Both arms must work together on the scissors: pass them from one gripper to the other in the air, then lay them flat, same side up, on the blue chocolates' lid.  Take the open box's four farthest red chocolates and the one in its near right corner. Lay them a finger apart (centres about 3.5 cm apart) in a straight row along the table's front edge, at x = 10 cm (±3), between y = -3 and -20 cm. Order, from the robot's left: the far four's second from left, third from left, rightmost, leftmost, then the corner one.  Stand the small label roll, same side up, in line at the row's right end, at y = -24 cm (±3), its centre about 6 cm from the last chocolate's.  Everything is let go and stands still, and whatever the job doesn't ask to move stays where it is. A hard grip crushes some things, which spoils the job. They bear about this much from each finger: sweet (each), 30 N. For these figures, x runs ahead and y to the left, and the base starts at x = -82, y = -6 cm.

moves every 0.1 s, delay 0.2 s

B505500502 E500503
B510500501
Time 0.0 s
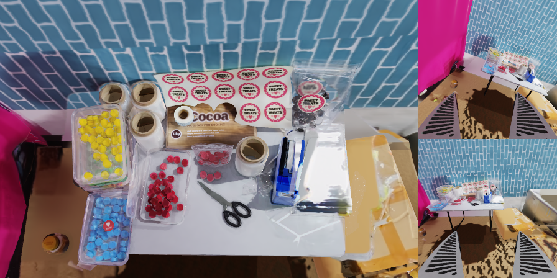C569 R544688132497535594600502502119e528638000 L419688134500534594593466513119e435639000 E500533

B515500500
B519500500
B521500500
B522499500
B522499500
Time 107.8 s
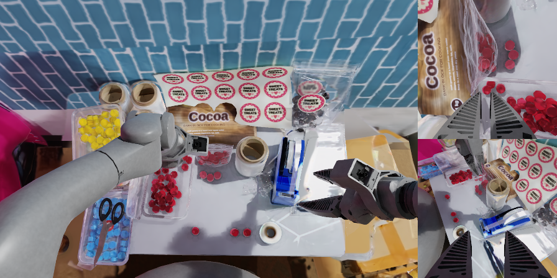C569 R550696294455586524548501588071e604639197 L470731329503598519495519402018e447594248 E500533

hold
hold
hold
hold
L501502500
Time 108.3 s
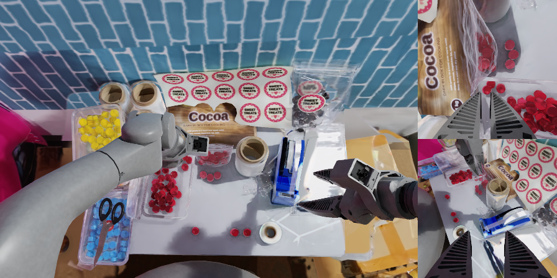C569 R550696294455586524548501588071e604639197 L470731329503598519494519402018e448595248 E500533

L502504499
L503506499
L503506499
L502505499
L502505500
L502503501
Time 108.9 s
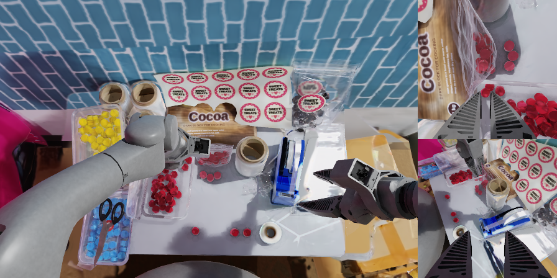C569 R550696294455586524548501588071e604639197 L471734329503598519494519402018e448596248 E500533

hold
hold
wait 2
L499500501500500500495
L499500501500500500495
L500500500500500500494
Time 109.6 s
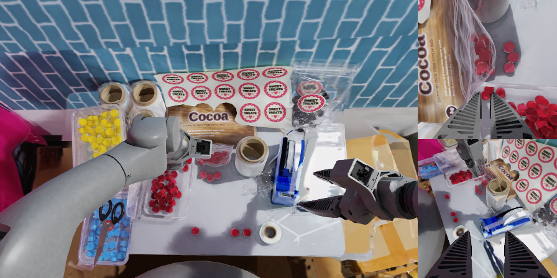C569 R550696294455586524548501588071e604639197 L472734329503598519494519402017e449597248 E500533

L500500499500500500495
L500500499500500500495
L500500499500500500495
L500500499500500500507
hold
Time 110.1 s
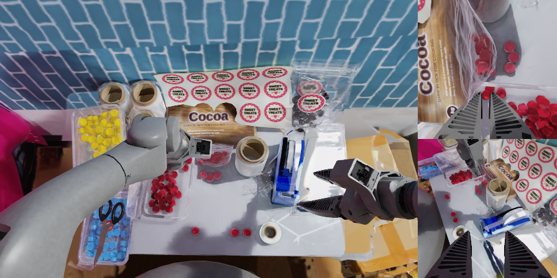C569 R550696294455586524548501588071e604639197 L472734329503598519494520402015e449597248 E500533

hold
hold
L499488500
L499476500
L500469503
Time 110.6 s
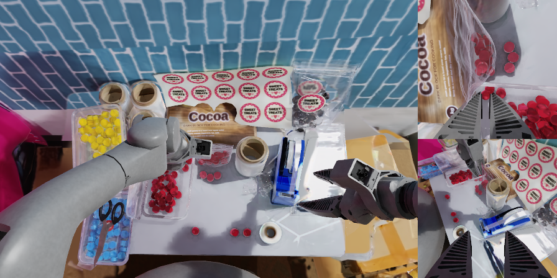C569 R550696294455586524548501588071e604639197 L472733328503598519493519402015e449595247 E500533

L500469502
L504477488500495500500
L508484474500489500500
L507489471500489501500e491478497
L506494471500490501500e489484499
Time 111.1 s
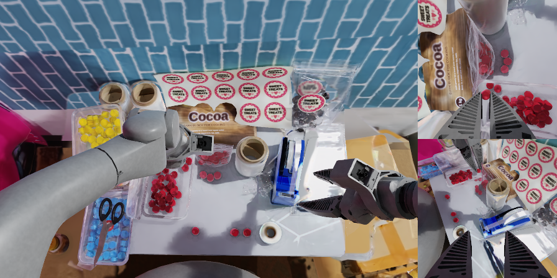C569 R550696294455586524548501588071e604639197 L475722323502598519501519402015e447585246 E500533

L504500468500490501500
L506502466500491501500
L507502466500491500500
L507502466500491500500
L507502466500492501500
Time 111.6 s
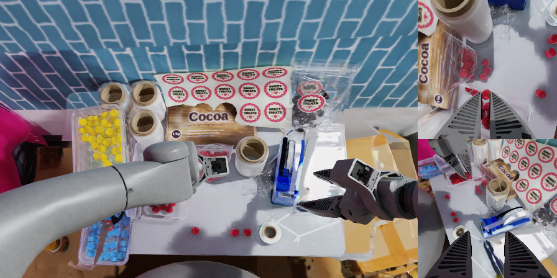C569 R550696294455586524548501588071e604639197 L480721306499598520517520404015e444578245 E500533

L508504466499492501500
L508507465499491500500e495509504
L509508465500491500500e495510505
L506514465499491501500
L507516471499493501500
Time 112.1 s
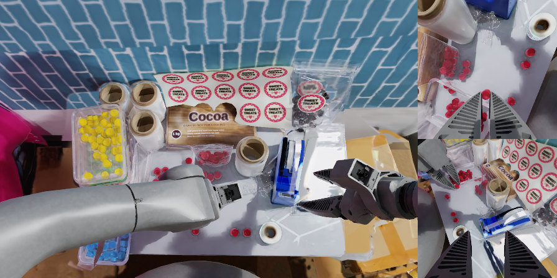C569 R550696294455586524548501588071e604639197 L485722289496598520533520408015e443579246 E500533

L510515477499495500500
L508513481500496499500
L504509488e499508502
L502510493
L502511495499498500500
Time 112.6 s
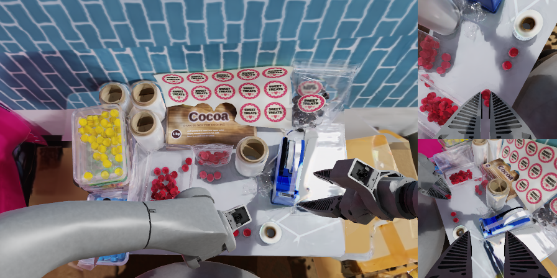C569 R550696294455586524548501588071e604639197 L488728279493598519540520411015e444583247 E500533

L502511497
L502509498
L501508498
L501507499
L501507499501498500500
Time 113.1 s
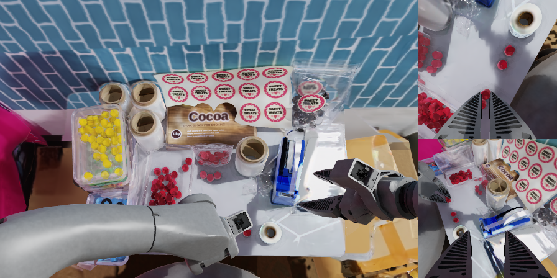C569 R550696294455586524548501588071e604639197 L488732276493598518542519411015e445586247 E500533

L501507500
L501507499
L500504500
L500502501
hold
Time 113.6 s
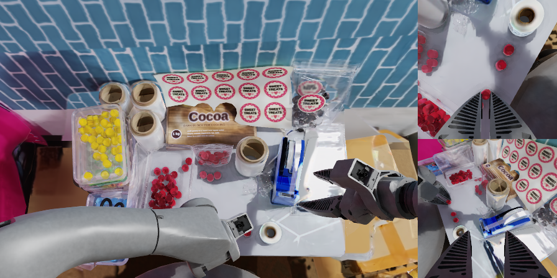C569 R550696294455586524548501588071e604639197 L489735276493598518543520412015e446588247 E500533

hold
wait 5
L500500500499500500514
L500500500499500500509
hold
hold
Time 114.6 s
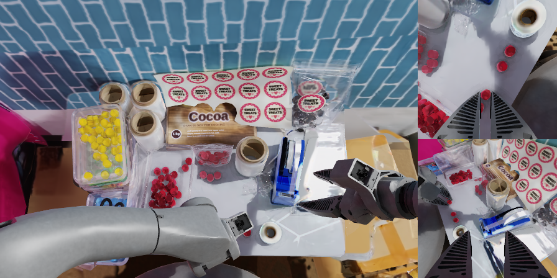C569 R550696294455586524548501588071e604639197 L489735276493598519544520412024e446588247 E500533

hold
hold
L500488500
L500476500
L494470517499504498500
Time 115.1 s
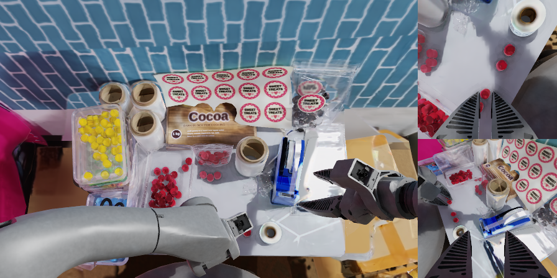C569 R550696294455586524548501588071e604639197 L488734276493598518543519412024e444587247 E500533

L487470536497509496500
L483478541497508496500
L484487538497506497500
L487492531497506497500
L487495532497506497500
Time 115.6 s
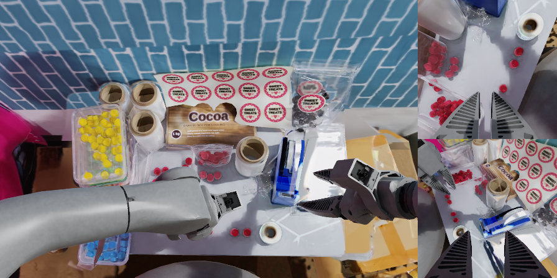C569 R550696294455586524548501588071e604639197 L484723289500599513531513406024e438581247 E500533

L488498535498507497500
L491498534498506497500
L492498534498506496500e498510503
L492499536498508496500e499515504
L491502531497507496500
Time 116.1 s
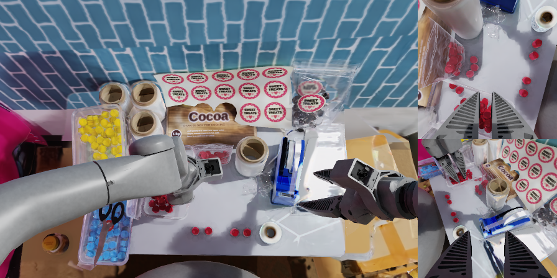C569 R550696294455586524548501588071e604639197 L477722306505600508519507402024e436583248 E500533

L492506528498504497500
L495508523
L496509518
L498506511
L499505509
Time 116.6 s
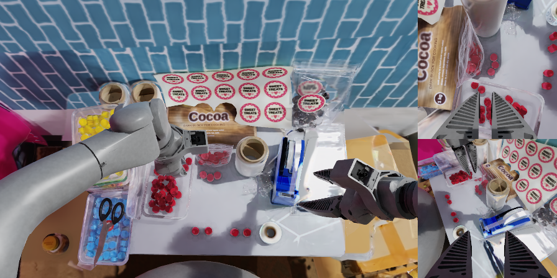C569 R550696294455586524548501588071e604639197 L473724319509599505514503401024e439591249 E500533

L498505509
L498506509
L499505507
L500504506
L500503505
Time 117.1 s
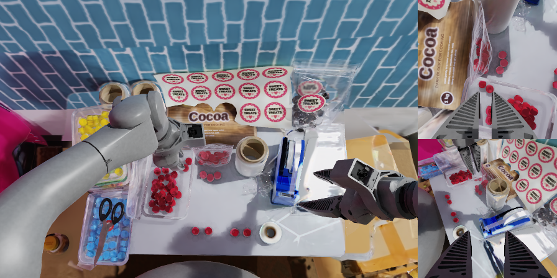C569 R550696294455586524548501588071e604639197 L471727323509599505514503401024e442597250 E500533

L499503505
L499504505
L500503505
L501502502
hold
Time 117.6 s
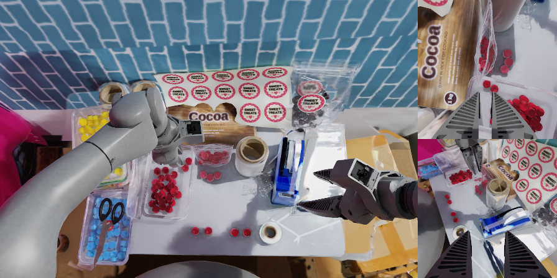C569 R550696294455586524548501588071e604639197 L470728325510599504514503401024e444601249 E500533

hold
hold
L500505500500501500495
L500509500500501500495
L500507500500501500494
L501506499500501500494
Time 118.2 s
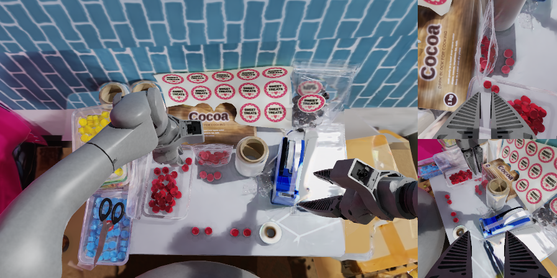C569 R550696294455586524548501588071e604639197 L470730326510599505513503401019e445603249 E500533

L501506500500500500494
L500507500500500500495
L500505500500500500495
L501504500
L501505500
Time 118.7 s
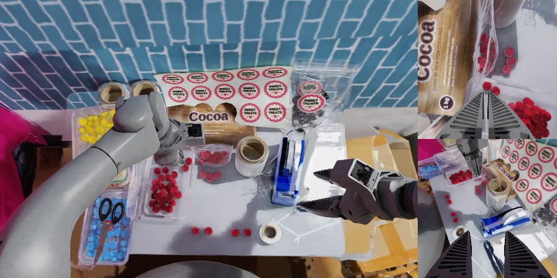C569 R550696294455586524548501588071e604639197 L471733325510599504513503401004e447606249 E500533

L501506499
L501504500
hold
hold
hold
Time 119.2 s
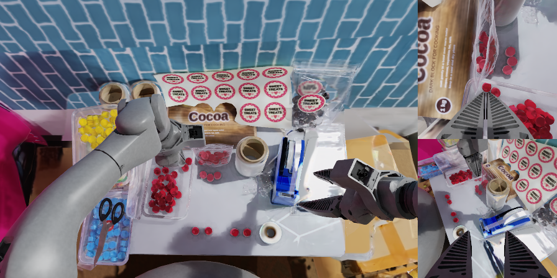C569 R550696294455586524548501588071e604639197 L471735325510599504513503401003e448608248 E500533

hold
L500500500500500500519
L500500500500500500519
L500500500500500500510
hold
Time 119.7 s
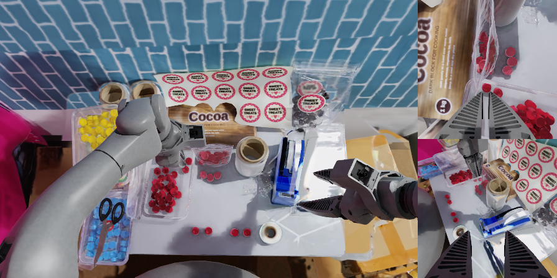C569 R550696294455586524548501588071e604639197 L471735325510599504513503401020e448608248 E500533

hold
hold
L500500499
L500500497
L502499499
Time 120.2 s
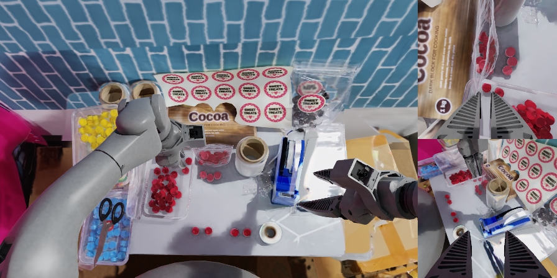C569 R550696294455586524548501588071e604639197 L471735325510599504512503401021e448608248 E500533

L504498501
L506499501
L507501499
L507501499
L508501500
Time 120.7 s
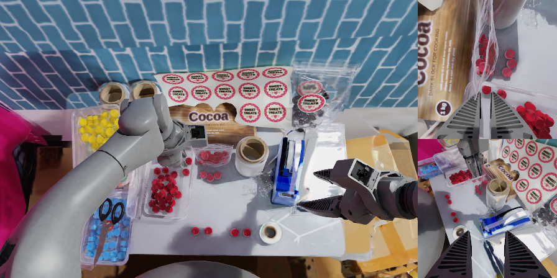C569 R550696294455586524548501588071e604639197 L473735325509599505513503401021e449609248 E500533

L506501499
L503501499e499499500
hold
L498502498
L499501498
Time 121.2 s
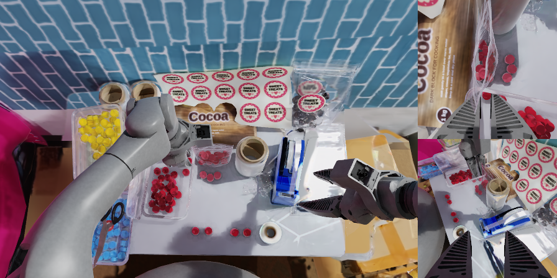C569 R550696294455586524548501588071e604639197 L475734326510599505512504401021e452611247 E500533

hold
hold
hold
hold
L501500500500500500495
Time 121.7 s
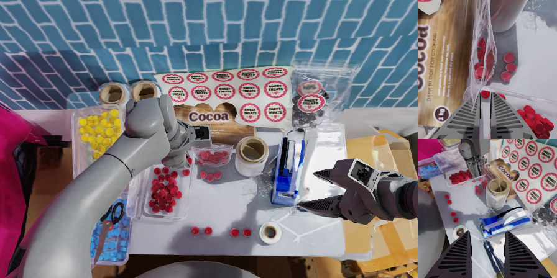C569 R550696294455586524548501588071e604639197 L474735325509599504512503401021e451611247 E500533

L500500500500500500495
L500500500500500500494
L501500499500500500494
L500500500500500500495
hold
L501500500500500500507
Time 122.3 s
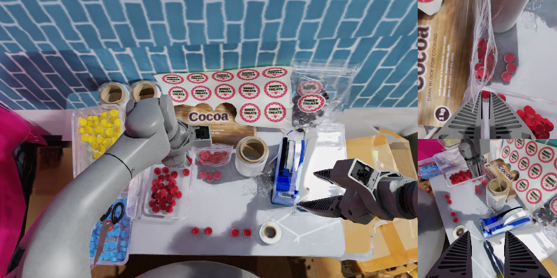C569 R550696294455586524548501588071e604639197 L474735325509599505513503401014e451610247 E500533

hold
hold
hold
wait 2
L498488500
L497477499
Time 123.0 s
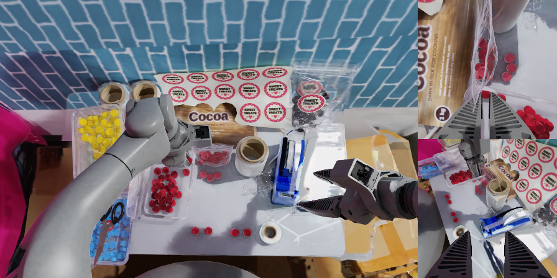C569 R550696294455586524548501588071e604639197 L475735325509599505513503401014e450608247 E500533

L494468503
L494467503
L498476489
L502484475
L502487469
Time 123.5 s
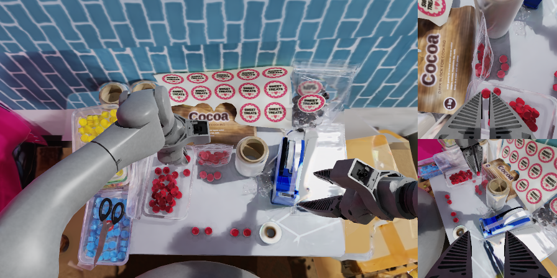C569 R550696294455586524548501588071e604639197 L475724322509599504512503401014e443597249 E500533

L506491471e474481500
L512497471500498500500e480490500
L510502471
L512503468499498501500
L515502469500498501500
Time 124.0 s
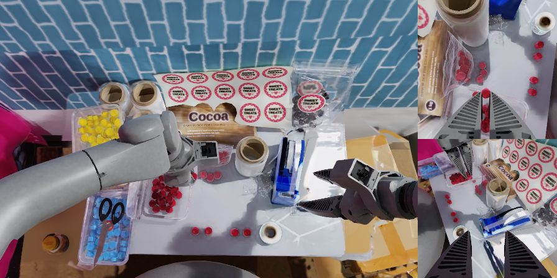C569 R550696294455586524548501588071e604639197 L481721307510599505513503401014e432587250 E500533

L515502470
L514505468500498500500
L514506468
L512507468499498501500
L511512471
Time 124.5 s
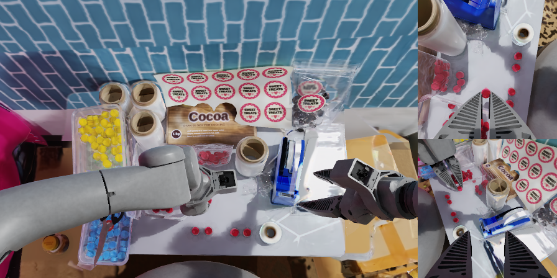C569 R550696294455586524548501588071e604639197 L490722291510599506517504401014e430587250 E500533

L510516474
L509515476
L507511481
L504507487e508497499
L501508492e509495499
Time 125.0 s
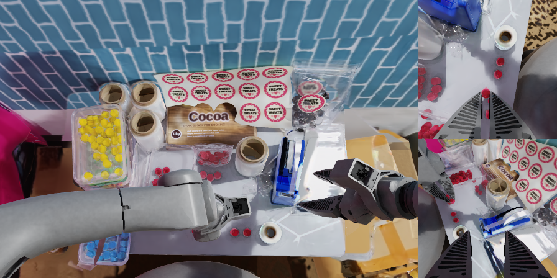C569 R550696294455586524548501588071e604639197 L496728280510599505518504402014e431592251 E500533

L503507500
L503508499
L502508498
L501507498
L501507499500499500500
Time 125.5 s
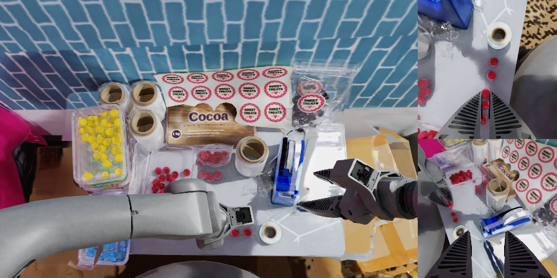C569 R550696294455586524548501588071e604639197 L496732277509599505518503402014e434592250 E500533

L501507499e506498499
L501507498e506497499
L503502502
L501500502
hold
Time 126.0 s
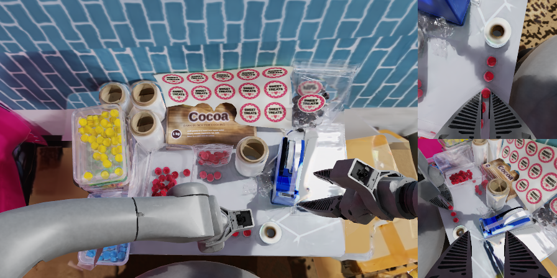C569 R550696294455586524548501588071e604639197 L497735276509599505518503402014e436593250 E500533

hold
hold
L500500501500500500514
L500500501500500500510
L500500501500500500505
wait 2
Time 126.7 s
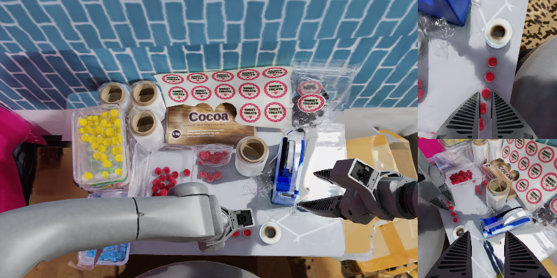C569 R550696294455586524548501588071e604639197 L497735276509599505519503402024e436592250 E500533

hold
L500487500
L500474500
L494478514504504500500
L489488530507507500500
L488492536507509499500
L494494523505505499500
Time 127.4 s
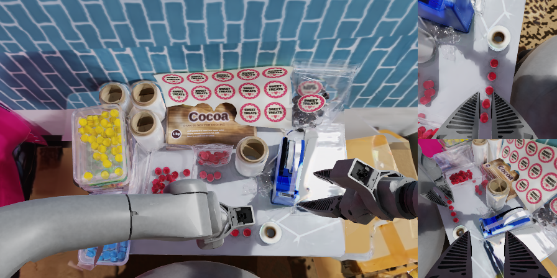C569 R550696294455586524548501588071e604639197 L495728282510599509513507401024e434588250 E500533

L495498523505505499500
L493501530507508499500
L491501536508509499500
L496500522505506499500
L496501519503504499500e493505501
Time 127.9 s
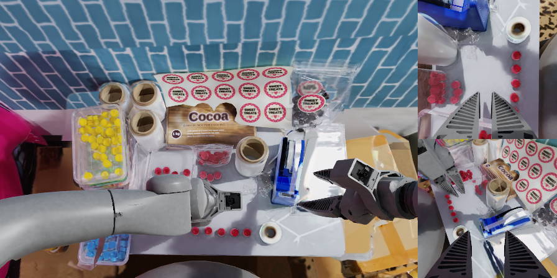C569 R550696294455586524548501588071e604639197 L492727297513597518500519402024e431586249 E500533

L493502522503504500500e493507502
L492504520502503500500
L495503516502502499500
L495503513
L495503511
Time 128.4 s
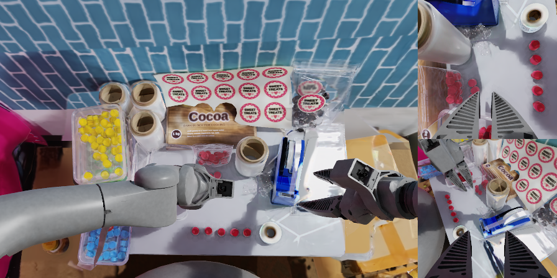C569 R550696294455586524548501588071e604639197 L489728307515596522493524403024e429587250 E500533

L495503509
L496503507
L497502506
L497502506
L497502506
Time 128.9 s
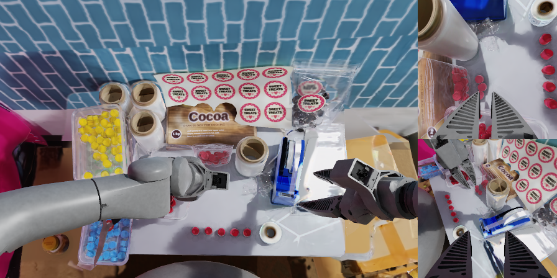C569 R550696294455586524548501588071e604639197 L487729311515596523494524403024e428589250 E500533

L497502505
L498502503
L499502501
hold
hold
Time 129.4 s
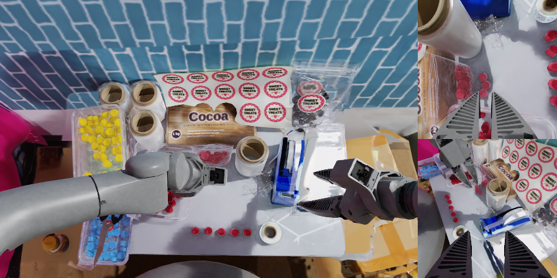C569 R550696294455586524548501588071e604639197 L486729313515596523494524403024e429589250 E500533

hold
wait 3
L496500499
L493500498
L494499499
L495498501
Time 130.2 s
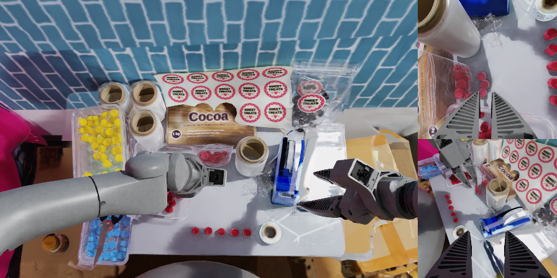C569 R550696294455586524548501588071e604639197 L485730312515596522493523403024e428589250 E500533

L495498500
L496499500
L496499500
L495499499
L497498500
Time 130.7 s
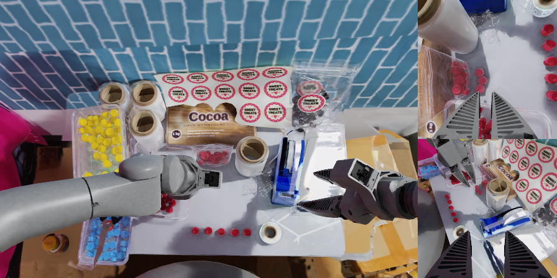C569 R550696294455586524548501588071e604639197 L483730311515596522493523403024e426589250 E500533

L496498499
L495499498
L495499499
L497499501
L499499501
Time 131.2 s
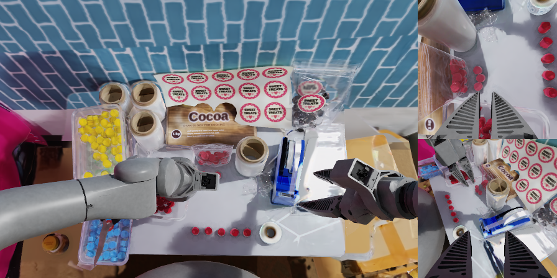C569 R550696294455586524548501588071e604639197 L482730310515596522493524403024e424588250 E500533

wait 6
L501490501
L502481502
L494481506495497501500
L486485510491494502500
L484492515490492502500
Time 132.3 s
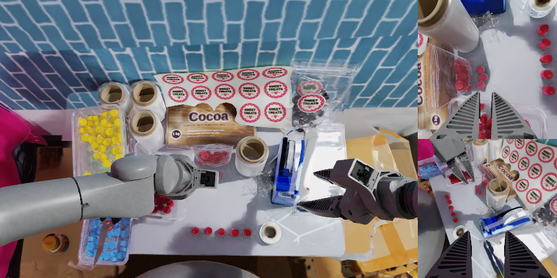C569 R550696294455586524548501588071e604639197 L480725311514597520495521402024e425586250 E500533

L486499513490492502500
L489503510491493502500
L496503505495497501500
L499506503
L498509501
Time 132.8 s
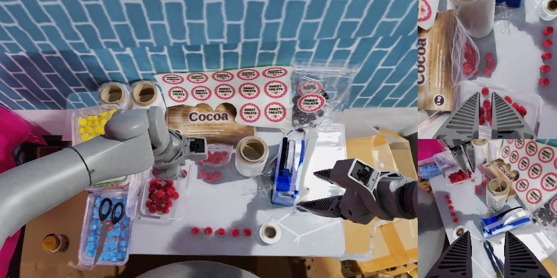C569 R550696294455586524548501588071e604639197 L473723316510599506507505400024e432588250 E500533

L497509501
L498508500
L499507500499500500500
L499507501
L499507501
